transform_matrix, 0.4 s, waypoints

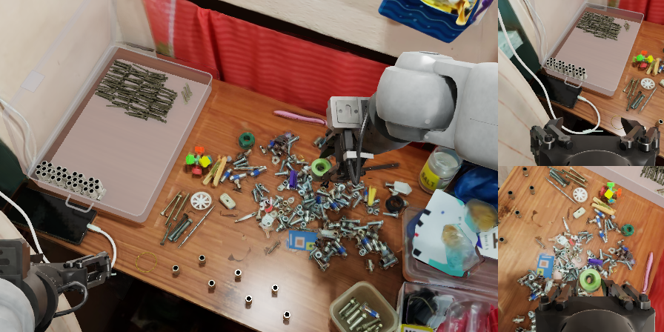R 514 -181 153, 25 18 -95, 97 -13 22, 36. L 420 225 194, 57 -6 -82, -14 -99 -3, 89. Camera 125 22 914, 48 -9 -87, -19 -98 0
right matrix: 0.088 0.965 0.246 0.514 0.975 -0.134 0.177 -0.181 0.204 0.224 -0.953 0.153; gripper: 0.036
left matrix: 0.811 -0.142 0.568 0.420 -0.134 -0.989 -0.056 0.225 0.570 -0.030 -0.821 0.194; gripper: 0.089

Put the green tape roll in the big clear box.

right matrix: -0.209 0.928 0.308 0.601 0.965 0.144 0.221 -0.051 0.161 0.343 -0.925 0.125; gripper: 0.000
